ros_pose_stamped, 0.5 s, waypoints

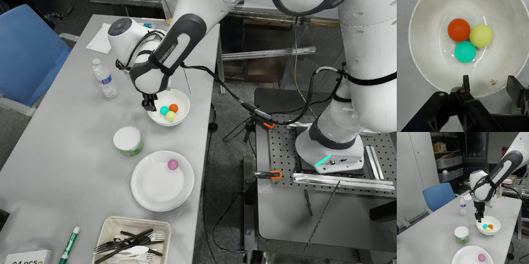R 599 -126 67, -8 -6 -99, -10 99 -5, 51. Camera 378 403 776, 5 -51 -86, -100 -9 0
pose: {position: {x: 0.5990, y: -0.1264, z: 0.0669}, orientation: {x: 0.048, y: -0.998, z: 0.026, w: 0.043}}
gripper: {position: 0.0514}

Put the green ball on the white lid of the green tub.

pose: {position: {x: 0.5731, y: -0.1581, z: 0.0732}, orientation: {x: -0.089, y: -0.996, z: -0.001, w: 0.002}}
gripper: {position: 0.0524}
